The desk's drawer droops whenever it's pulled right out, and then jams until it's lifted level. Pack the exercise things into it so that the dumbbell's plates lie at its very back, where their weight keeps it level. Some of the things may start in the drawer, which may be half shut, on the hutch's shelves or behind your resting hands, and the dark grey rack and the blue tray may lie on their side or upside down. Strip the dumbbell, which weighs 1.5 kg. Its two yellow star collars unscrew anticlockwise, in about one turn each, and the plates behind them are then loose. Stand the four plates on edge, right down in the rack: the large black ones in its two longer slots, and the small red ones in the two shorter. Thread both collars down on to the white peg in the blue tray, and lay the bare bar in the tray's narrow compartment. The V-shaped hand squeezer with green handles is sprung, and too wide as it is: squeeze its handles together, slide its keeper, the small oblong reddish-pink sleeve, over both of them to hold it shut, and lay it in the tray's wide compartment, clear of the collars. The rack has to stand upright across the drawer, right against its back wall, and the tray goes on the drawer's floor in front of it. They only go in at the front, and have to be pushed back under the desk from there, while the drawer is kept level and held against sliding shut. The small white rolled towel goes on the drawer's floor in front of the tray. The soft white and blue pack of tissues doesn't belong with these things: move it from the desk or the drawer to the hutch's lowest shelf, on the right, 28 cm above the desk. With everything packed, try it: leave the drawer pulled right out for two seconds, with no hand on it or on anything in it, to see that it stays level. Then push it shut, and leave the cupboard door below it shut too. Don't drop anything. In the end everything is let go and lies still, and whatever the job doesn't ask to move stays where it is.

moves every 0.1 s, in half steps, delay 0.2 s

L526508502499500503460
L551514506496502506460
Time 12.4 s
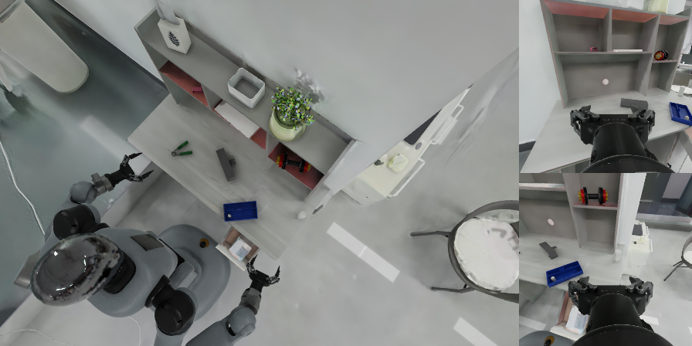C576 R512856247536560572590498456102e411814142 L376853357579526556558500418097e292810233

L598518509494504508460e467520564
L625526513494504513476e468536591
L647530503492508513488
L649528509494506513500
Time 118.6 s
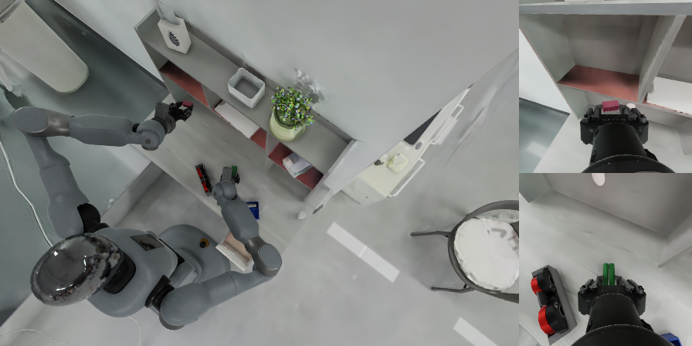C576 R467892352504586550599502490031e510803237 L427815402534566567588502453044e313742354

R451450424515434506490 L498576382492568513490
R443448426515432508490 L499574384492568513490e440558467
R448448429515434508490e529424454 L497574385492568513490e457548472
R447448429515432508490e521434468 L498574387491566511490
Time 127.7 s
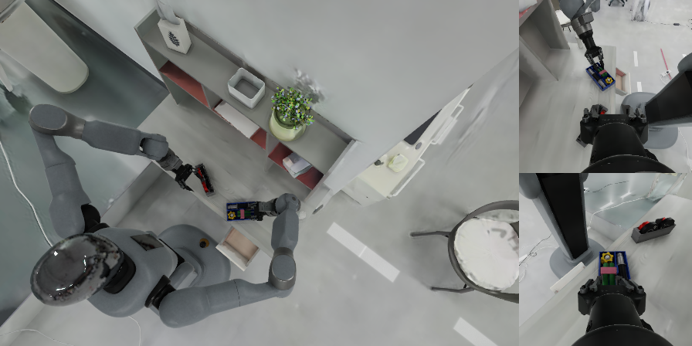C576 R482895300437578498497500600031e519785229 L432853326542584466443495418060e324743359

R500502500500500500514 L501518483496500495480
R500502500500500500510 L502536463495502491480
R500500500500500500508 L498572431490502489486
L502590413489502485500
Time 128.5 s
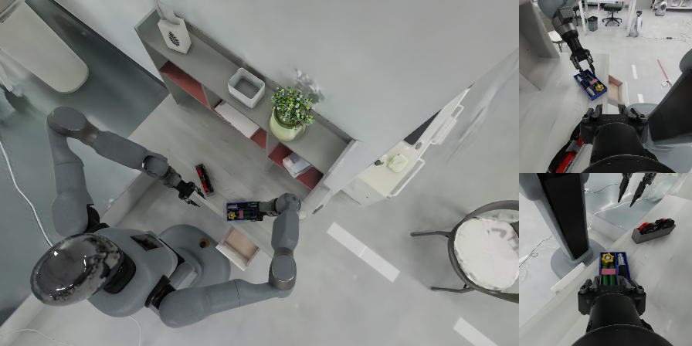C576 R483892300437577497497501600041e520782228 L435876304555572457440498420041e332761363

R487452525498534494488 L503610404485502482500
R458478539494558489500 L503612408488502483500
R428488537495564491500 L503616415497502480500e537636466
R419486542495566491500e503516440 L504620425504502475500e523642450
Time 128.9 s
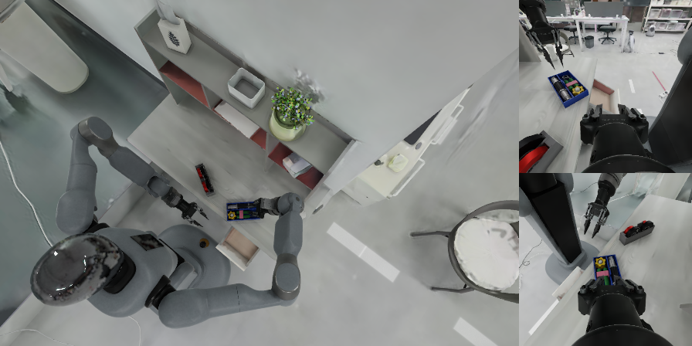C576 R483883306442581511523503597025e522778220 L436897282564558449438498421041e342786362

R404484547495562491500e497536465 L500628439518500471500
R388484557496558493500 L500636456533500466500
R374484566496550493500 L495638466544500462500
R365484575496546495500 L492640477552498461500e499630386
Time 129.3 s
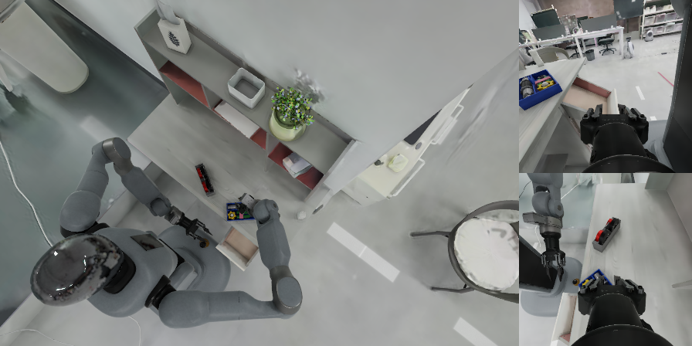C576 R469881318461586533569503573024e522780217 L438921268575547454439523424041e349813350

R362484578497540497500 L490616489543498471500e490602396
R380490576494540489500e459464672 L491590499532498481500
R400494559494528489500e455488640 L500548513520498489500
R419494542497518492500e454504602 L497522510508498499500
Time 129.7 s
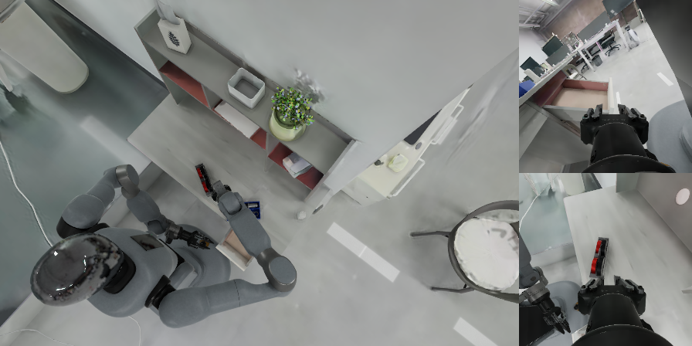C576 R445879334476588541589503546024e518783234 L438942263586539467450557435041e351833333

R462496524501508496500 L499506509
R492500507 L499502503
R504502501 L499502503
L497504505
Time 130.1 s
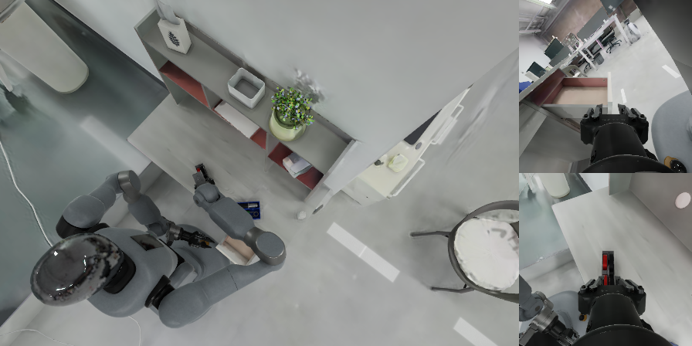C576 R435878339482589542592500539024e512782250 L437944263587539469450560437041e351836329

L497504505
L497502503
hold
hold
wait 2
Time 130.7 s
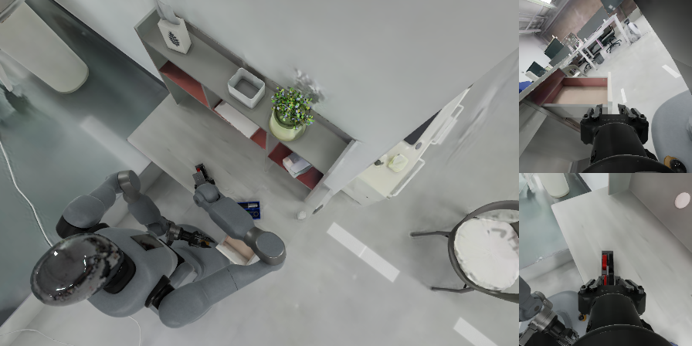C576 R435878339483589542592500539024e511782251 L437945264587539469450560437041e352836328

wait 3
R493518511 L514510497
R487538519 L528518495
R482550521e476498542 L539518491
R484550520e476488546 L539518491
R495532516 L535518490
R497518510 L533516491
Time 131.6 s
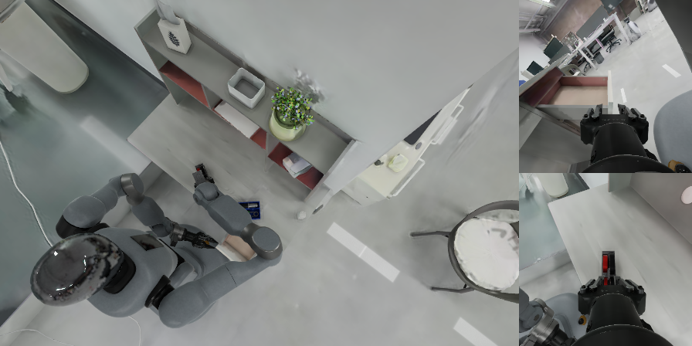C576 R432887343482589542592500539024e509783255 L444948262586540469450560437041e355838325

R496506506498498501475e493482517 L518510496500500500460
R494504500499498503476e494480515 L506504500500500500460e493504492
R501498504502500499486 L500502500500500500473e490504495
L501500502499500498487
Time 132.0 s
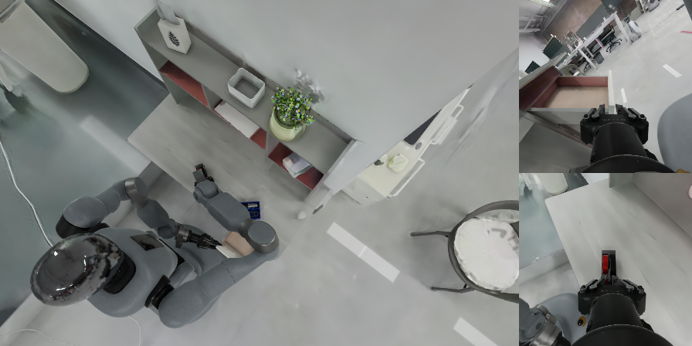C576 R432889344482589541592501539003e507782259 L448950260586540469450560438014e358840322

L501498502499500498487
L501498502500500500487
hold
hold
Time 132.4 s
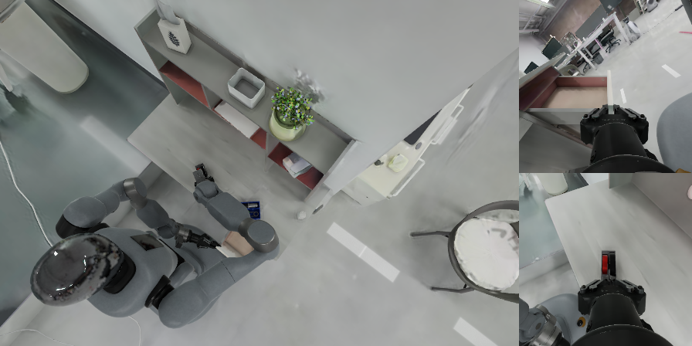C576 R432889344482589541592501539004e506781260 L448950260586540468450560438014e357840321

hold
hold
R499482503 L497484499491498505490
R499466503 L494468494483498512490
R497444505e504444507 L493454492476500517490
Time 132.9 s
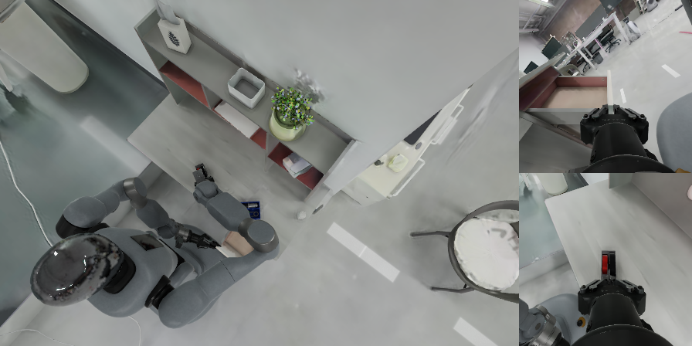C576 R432889344483590541592500538003e507779260 L447949260586540468449558436014e356838324

R492424513e503430509 L493448492475500519490
R491426518506496500497 L496444495475500519490
R491440511 L497446497475500519490
R491462510 L500446500475500519490e471466539
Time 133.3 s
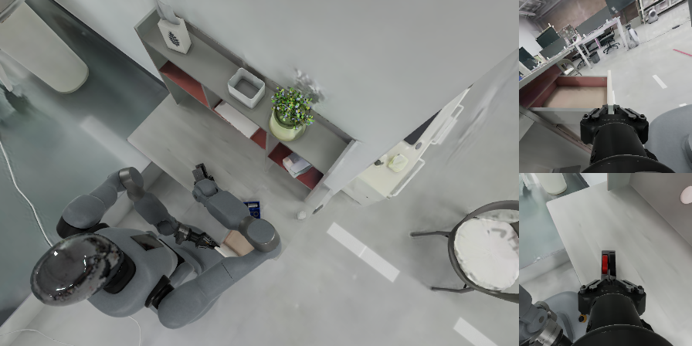C576 R433880343484590540592500539004e507771261 L447940259580545460442538428014e353832333

R492474513e492458513 L501446504475500519490e470466536
R494480513e489454516 L502446506474500522490
R494482513 L503446508474500522490
R493486511 L502452506479500518490
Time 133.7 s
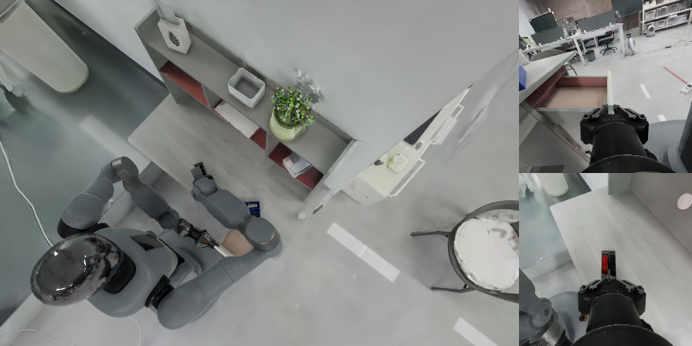C576 R433877343483590540592500539004e507766262 L447927260572549450438512422014e349824342

R491486510 L499460504480500515490
R491484511e494480506 L496478501488502508490
R491484511e494480506 L492494496
R491484511 L494498496e489502498
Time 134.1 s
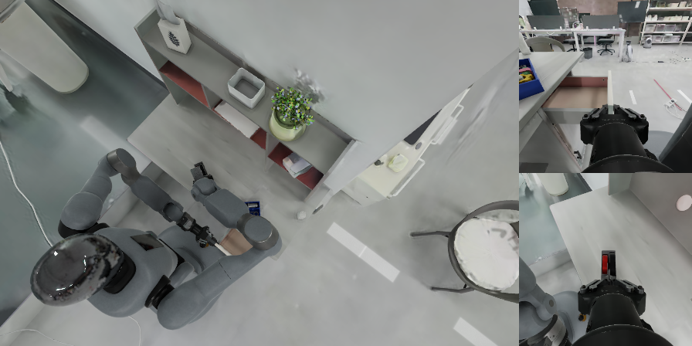C576 R433877343483590540592500539004e506763263 L449921261568549446438498421014e348820346

R493486511 L494498496e489502498
R491486511 L494498496
R491486511 L494498496
R491484511 L494498496
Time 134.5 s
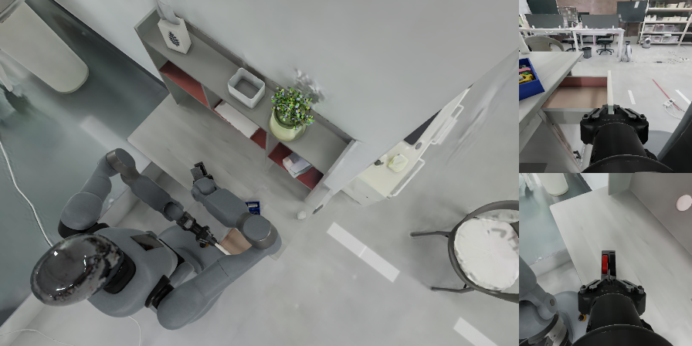C576 R433877343483590540592500539004e506761263 L449921261568549445438498422014e348820346

R491484511 L494498496
R503482490503496503497 L494498496
R512480468503492503497 L494498496
R534480432503488501497 L494498496
R545478409503484501497 L494498496
R550478392501482504497 L494498496
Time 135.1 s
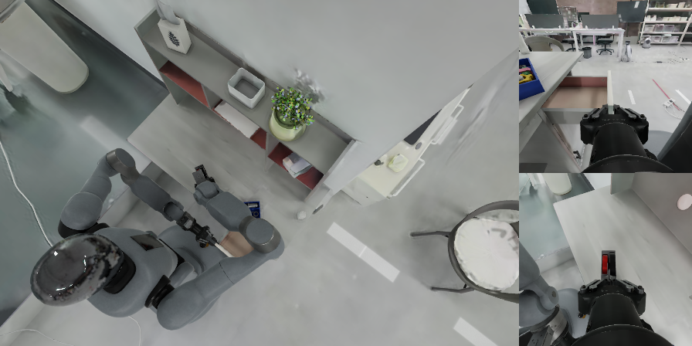C576 R437876335481590539590500544004e510759255 L449921261568549445438498422014e348820346

R549478390501482504497 L494498496
R551480390501482502497e532450390 L494498496
R551484390503482501497e525452386 L494498496
R551488390503482503497 L494498496
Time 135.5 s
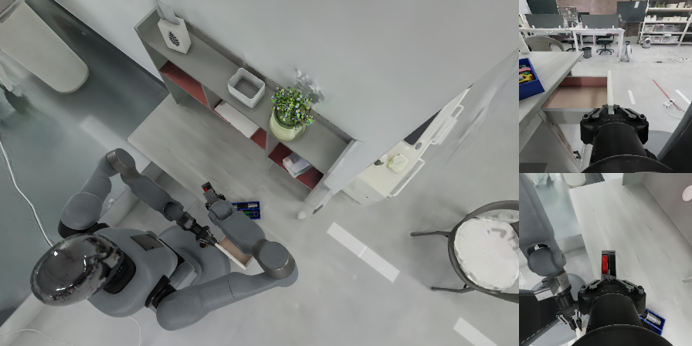C576 R449874312476590536583500556003e519751235 L449921261568549445438498422014e348820346

R551490388501482504497 L494498496
R551494388501484502497 L494498496
R552496392501484504497 L494498496
R550504392501484504497e488506358 L494498496
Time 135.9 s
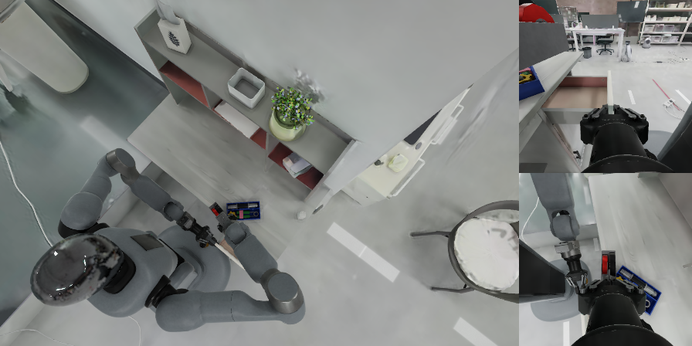C576 R461875288471590532574500567003e521745210 L449921261568549445438498422014e348820346

R549510395503484501497e481520357 L494498496
R540526419501488504497 L494498496
R533538442501492504497 L494498496
R527558474 L494498496
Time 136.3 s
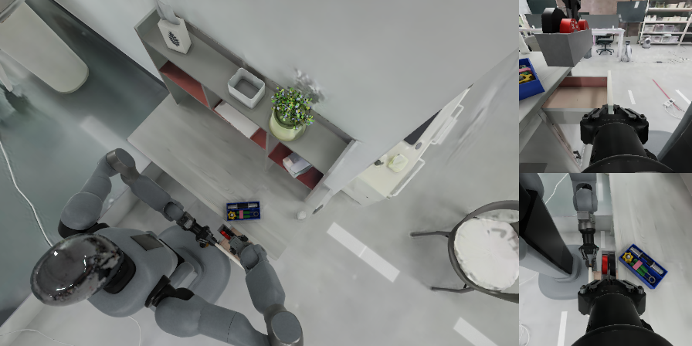C576 R471879266466590528565501576003e519746189 L449921261568549445438498422014e348820346

R513576494501498502497 L494498496
R499568504e519548542 L494498496
R499554511e512546530 L494498496
R498526511 L494498496
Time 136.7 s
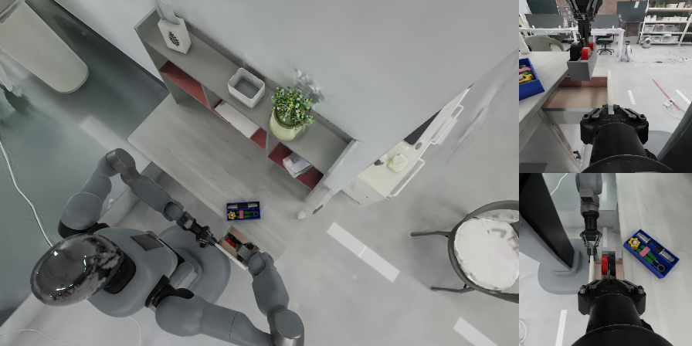C576 R476893261466590527563501578003e521751190 L449921261568549445438498422014e348820346

R493504511 L494498496
R491492511 L494498496
R491492511 L494498496
R491492511 L494498496
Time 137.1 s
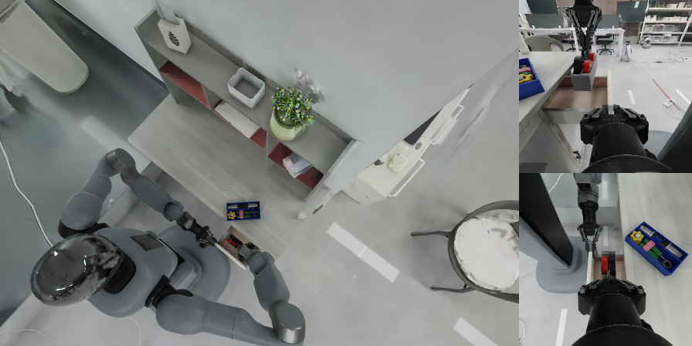C576 R477897261466590527563501578004e522755193 L449921261568549445438498422014e348820346

R491492511 L494498496
R493492511 L494498496
R493492511 L494498496
R494494506 L494498496
R493494504 L494498496
R493494504 L494498496
